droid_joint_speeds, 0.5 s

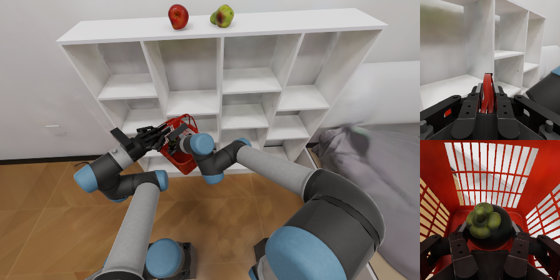R joints -148 -84 115 -167 -82 -11, 441 226 600, 53 50 -68, 71 -70 4, 54. L joints -174 -109 136 -204 -141 3, 376 229 785, 70 -71 -4, -71 -70 0, 14. Camera -63 66 1252, 63 -1 -78, -5 -100 -3

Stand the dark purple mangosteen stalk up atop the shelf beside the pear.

[-0.08, -0.40, 0.02, 0.42, 0.04, -0.51, 0.83, 0.00, 0.00, 0.00, 0.00, 0.00, 0.00, 1.00]
